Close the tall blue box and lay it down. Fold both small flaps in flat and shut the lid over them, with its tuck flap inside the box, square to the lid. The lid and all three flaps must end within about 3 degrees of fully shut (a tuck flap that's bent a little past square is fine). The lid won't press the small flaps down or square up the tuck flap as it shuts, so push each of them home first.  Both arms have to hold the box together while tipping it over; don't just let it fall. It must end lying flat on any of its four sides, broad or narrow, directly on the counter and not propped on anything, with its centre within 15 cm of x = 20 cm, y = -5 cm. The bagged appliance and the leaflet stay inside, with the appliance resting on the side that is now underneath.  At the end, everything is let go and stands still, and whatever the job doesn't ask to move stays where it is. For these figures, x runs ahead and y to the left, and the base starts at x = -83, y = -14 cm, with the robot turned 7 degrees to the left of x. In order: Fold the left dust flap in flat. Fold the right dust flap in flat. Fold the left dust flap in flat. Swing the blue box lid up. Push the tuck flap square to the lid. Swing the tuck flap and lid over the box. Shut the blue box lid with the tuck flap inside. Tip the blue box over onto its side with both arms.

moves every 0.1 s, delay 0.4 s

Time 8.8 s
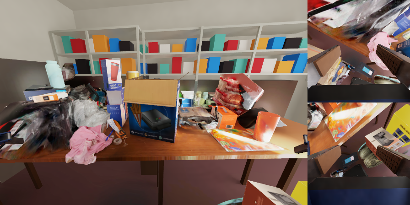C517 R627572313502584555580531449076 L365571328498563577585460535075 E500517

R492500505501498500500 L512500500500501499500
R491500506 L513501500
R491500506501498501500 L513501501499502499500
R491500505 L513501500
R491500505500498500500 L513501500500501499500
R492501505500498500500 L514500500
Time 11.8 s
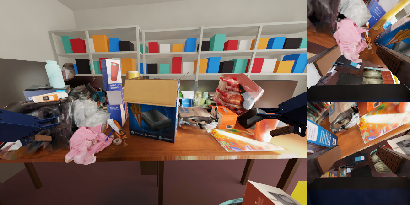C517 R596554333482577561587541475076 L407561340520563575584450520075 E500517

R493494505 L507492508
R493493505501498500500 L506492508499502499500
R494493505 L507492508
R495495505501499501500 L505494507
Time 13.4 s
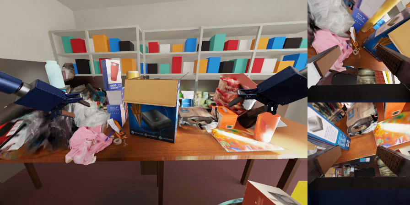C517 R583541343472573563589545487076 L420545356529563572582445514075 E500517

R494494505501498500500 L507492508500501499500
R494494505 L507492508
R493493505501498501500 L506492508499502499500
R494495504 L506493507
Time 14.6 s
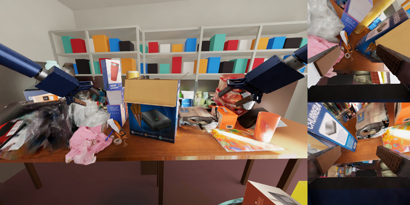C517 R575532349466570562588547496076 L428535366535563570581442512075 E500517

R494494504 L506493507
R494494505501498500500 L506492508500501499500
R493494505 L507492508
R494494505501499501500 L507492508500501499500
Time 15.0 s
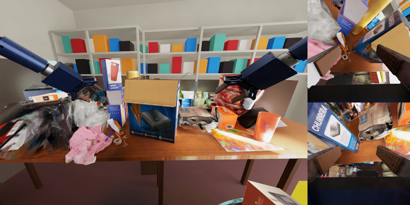C517 R572529351464569562588547499076 L431531370538562569580441510075 E500517

R493493505501498501500 L508492508500502499500
R493493505 L507492508
R493494506501498500500 L507492508500501499500
R495495505 L506493506
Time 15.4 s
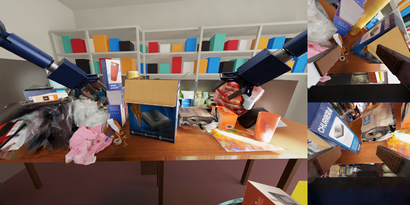C517 R570527353462569562588547501076 L433528373539562568580440509075 E500517

R495495504500499500500 L505494507499501499500
R493494505501498501500 L507492508
R493494505 L507492508500502500500
R494494505500498500500 L507492508
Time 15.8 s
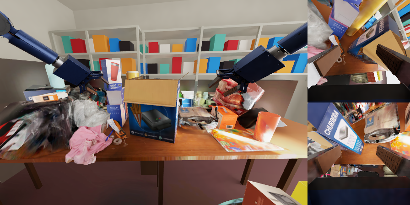C517 R566523356459567562587548505076 L437524377542561567579439507075 E500517

R493493505 L507492509500501499500
R493493505501498500500 L508492508
R493494505 L507492508499501499500
R495495504501499501500 L506493506
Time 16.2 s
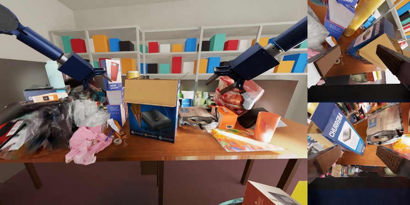C517 R563521358457566562587549507076 L439520380544561566578438506075 E500517

R494495504501498501500 L506494507500501499500
R494494505 L507493508
R493494506500498500500 L506492508500502499500
R493494506501498500500 L507491508
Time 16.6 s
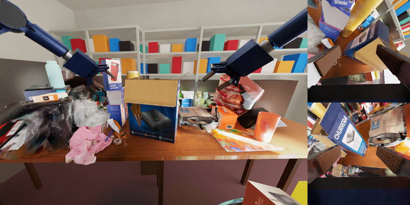C517 R561518360456565561587549510076 L442517384545561565578437505075 E500517

R494494505501498501500 L507492509500501499500
R493494505 L508492508
R493493505501498500500 L507492508499501499500
R494495504 L506494506
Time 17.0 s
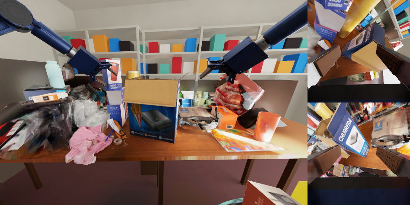C517 R558515362453564561586550513076 L445513387548560564577436503075 E500517

R487487511501497501500 L514483517500503498500
R477477518503494502500 L524471528500505497500
R475474520503493502500 L526468532499504496500
R474476519502493501500 L526468532499504496500
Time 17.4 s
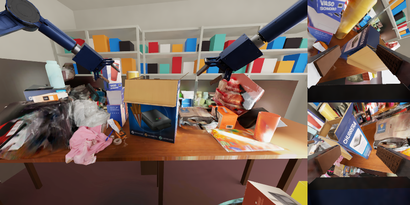C517 R555512364451563560585550516076 L448509391550559563576434502075 E500517

R486486512501497501500 L517483518499502498500
R496498502 L507497505
hold
hold
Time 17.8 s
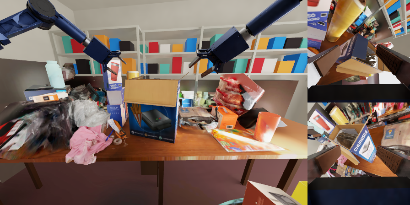C517 R547503370445560558582551525076 L455499401556557560573432498075 E500517

hold
hold
R497502505 L504501500
R494503510 L509502501
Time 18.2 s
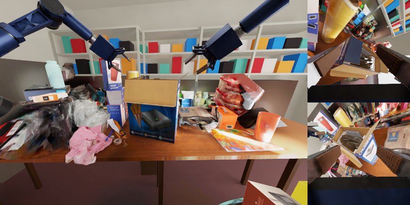C517 R543500373443559557581552528076 L460495406558557558572431496075 E500517

R493504512 L510502502
R493504512 L510502502
R493504511 L510502502
R493504511500501500500 L510502502
R494503510 L509502502
R491502508 L510503502500501500500
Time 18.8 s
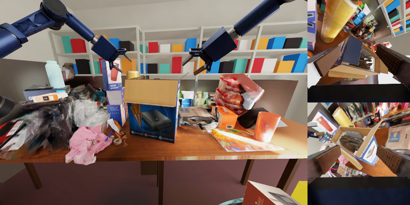C517 R540501377443559557581552528076 L463495406558558558572431497075 E500517

R488501507 L511503502
R488500507 L511503503
R488500507 L511502502
R488501506 L511502502
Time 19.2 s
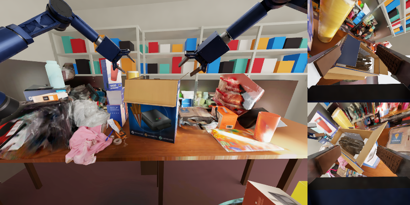C517 R537502381443559557581552527076 L467496407558558558572431497075 E500517

R488501506 L511502502
R491500505 L508502502
R491500504 L507503502
R488500505 L508503502
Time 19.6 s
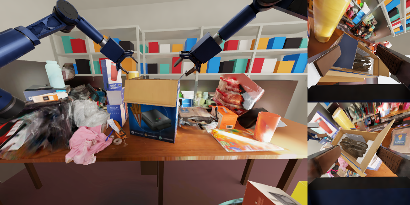C517 R532502384443559557581552527076 L471497408558558557572431497075 E500517

R487500505 L509503501
R487500505 L509502501
R488500505 L508502502
R489501504 L508503502
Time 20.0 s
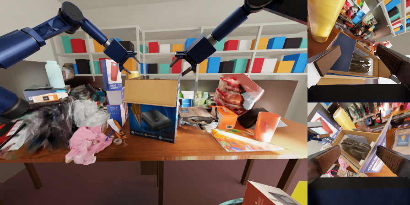C517 R528502386443559557581552527076 L475498409558558557572431496075 E500517

R491501503 L507503501
R492500503 L506502501
R494500503 L504501501
R494502502 L503502500
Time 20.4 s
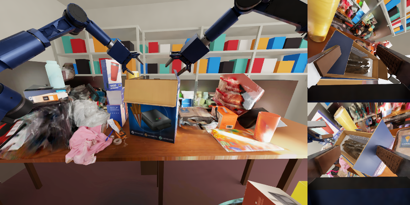C517 R522502388443559557581552527076 L479499410558558557572431496075 E500517

R494503502 L503502500
R494503502 L502502501500501500500
R495502502 L502502501
R495502502 L502502500
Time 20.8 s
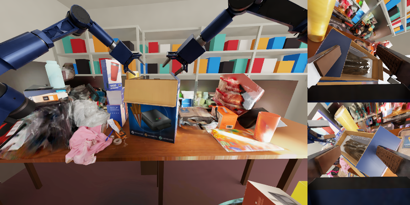C517 R519502389443559557581552527076 L481500410558557557572431496075 E500517

R496502501 L502502500
R497502501 L502501500
R497502501 L502501500
R497502501 L501501500
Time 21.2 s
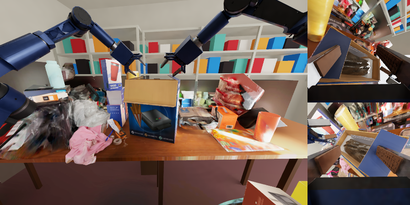C517 R517503390443559557581552527076 L482501411559558557572431496075 E500517

R498501501 L501501500
R499501501 L501502500
R499502500 L501503500
L500503500
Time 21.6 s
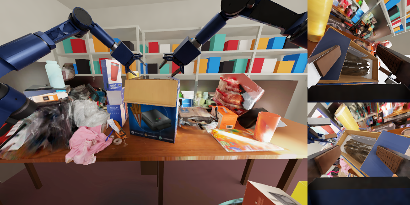C517 R515503391443559557581552527076 L482501411559557557572431496075 E500517

R500501500 L500502500
R500501501 L500502500
R500501501 L501502500
R500502500 L501503500
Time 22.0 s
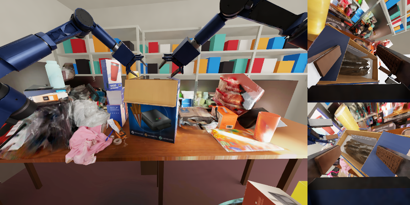C517 R515504391443559558581552527076 L484502410559558557572431495075 E500517

L500503500
R500501500 L500502500
R499501500 L501502500
R499502500 L501502500
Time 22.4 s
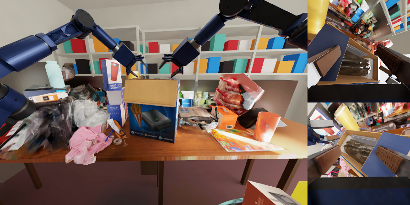C517 R515504391443559558581552527076 L484503410559558556572431495075 E500517

R500502500 L500502500
hold
hold
hold
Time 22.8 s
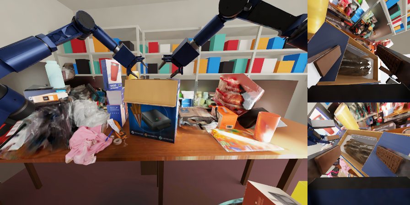C517 R514505391443559557581552527076 L485504410559558556572431495075 E500517

hold
R500501500 L500502500
R500502500 L500502500
R500503500 L500503500
R500503500 L500503500
R500502500 L500502500
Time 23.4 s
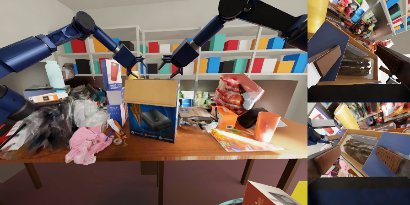C517 R514505391443559557581552527076 L485504410559558556572431495075 E500517

R500502500 L500502500
R500502500 L500502500
R500502500 L500502500
R500502500 L500502500
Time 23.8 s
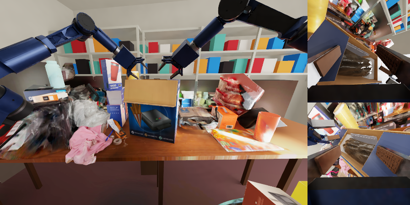C517 R514506391443559557581552527076 L485505410559558557572431495075 E500517

R500500500 L500500500
R500500500
hold
hold
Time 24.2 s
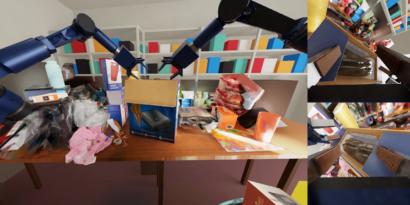C517 R514507391443559557581552527076 L485506410559557557572431495075 E500517

R500501500
R500502500
R500503500
R500502500
R500500500
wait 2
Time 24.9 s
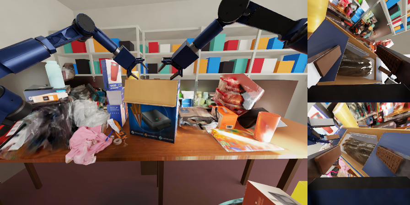C517 R514507391443559557581552527076 L485506410559557557572431495075 E500517

hold
R506494494 L491492500499499499500
R512486489 L482484501
R510489490502499500500 L483490503497498498500
R506496492 L486496504496497497500
R506498492501499500500 L487499504496498497500
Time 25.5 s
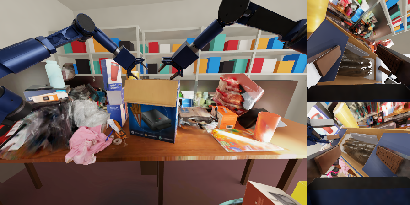C517 R514507391443559558581552527076 L484506410559558557572430496075 E500517

R505499492502498500500 L487499504495497496500
R503499495 L491499503497498497500
R504500493501499500500 L492499502498499498500
R506501489502498500500 L490500503496498497500
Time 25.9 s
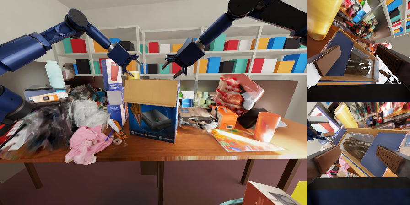C517 R518505387443558558581551528076 L477502412559558556570428501075 E500517

R507501488503497500500 L489500504496497497500
R507501488502497500500 L489500504496497497500
R507500488502498500500 L489500503496498497500
R506500488503498500500 L490500503496498497500
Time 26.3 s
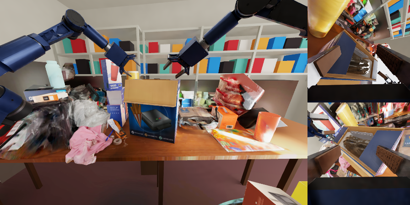C517 R520505384442557558580550532076 L473501412560558555566425507075 E500517

R504500492 L493500503498498498500
R505502493502498501500 L491501503497498498500
R505504490502497501500 L487502503495497496500
R506504489502498500500 L488502504495496496500
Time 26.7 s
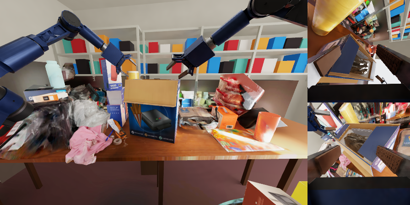C517 R523505378439555557579549537076 L467501414561559553562423514075 E500517

R505503489503498500500 L486501504495497496500
R505503491502498500500 L490501503496498497500
R504507493502498500500 L492504502496497497500
R502510493502497500500 L493507501495497496500
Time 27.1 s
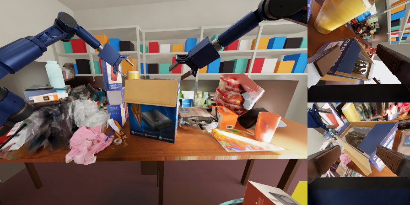C517 R525506374437553557577549541076 L463502415561559552558421521075 E500517

R502512494502498500500 L491508500495497496500
R502508496 L494506501497497497500
R501509497501498500500 L495507500497498498500
R500512498502498500500 L498510498497498498500
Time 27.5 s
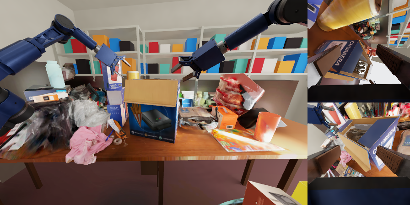C517 R527508370435551556576547545076 L459503416562560551553420529075 E500517

R500514498502499500500 L498511497497498497500
R499513498501498500500 L498511496496499498500
R500514498501498500500 L497510498496498498500
R500514498 L499511498496497497500
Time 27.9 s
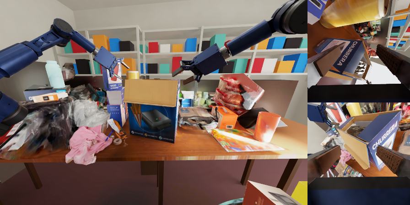C517 R527512368433549556574546549076 L457506416563559550548420536075 E500517

R500508499501499500500 L499507498
R499508498 L498508498498499498500
R499512498501499500500 L499512497497498497500
R500514498502498500500 L499514497496498498500
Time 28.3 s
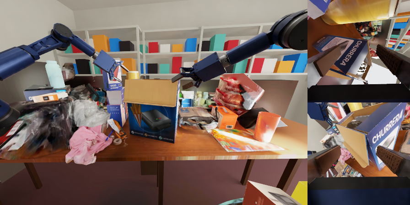C517 R526518367431548555573545552076 L456511414564560549543420542075 E500517

R500513498 L499512497496498497500
R499512498501499500500 L499512497497498497500
R499512498502498500500 L498512497497498498500
R500511498 L499510498497498498500
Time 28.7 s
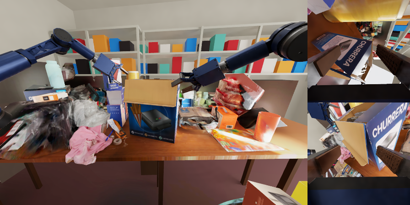C517 R526523366430546555572544554076 L456515413565559548539420546075 E500517

R500510499 L499508498497498498500
R499508499501499500500 L499508498497499498500
R500507499 L500507498498499498500
R500507499 L500507498498498499500
